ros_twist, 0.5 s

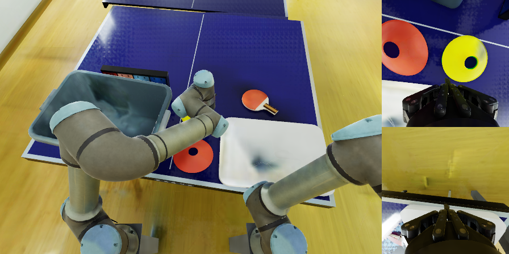R 363 -687 40, 19 33 -93, -98 12 -15, 0. L 559 -82 86, 5 -14 -99, 100 3 5, 0. Camera -3 5 979, 50 1 -87, 0 -100 -1

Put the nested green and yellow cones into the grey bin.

right_twist: {linear: {x: 0.000, y: 0.000, z: 0.000}, angular: {x: 0.00, y: 0.00, z: 0.00}}
right_gripper: {position: 0.000}
left_twist: {linear: {x: 0.154, y: 0.108, z: -0.004}, angular: {x: 0.27, y: 0.12, z: 0.30}}
left_gripper: {position: 0.000}
